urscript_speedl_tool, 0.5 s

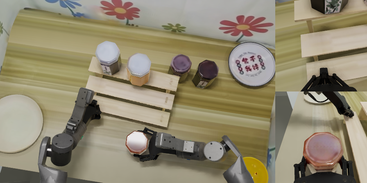R 5 975 88, -90 42 14, 15 -1 99, 72. L -152 988 235, 25 67 70, 94 0 -33, 0. Camera 1042, 0 96 27, 100 0 0

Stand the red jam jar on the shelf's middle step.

speedl(in_tool([0.015, 0.002, -0.006, -0.01, 0.01, 0.01]), a=5) # right
rq_move(56) # right
speedl(in_tool([0.000, 0.000, 0.000, 0.00, 0.00, 0.00]), a=5) # left
rq_move(255) # left
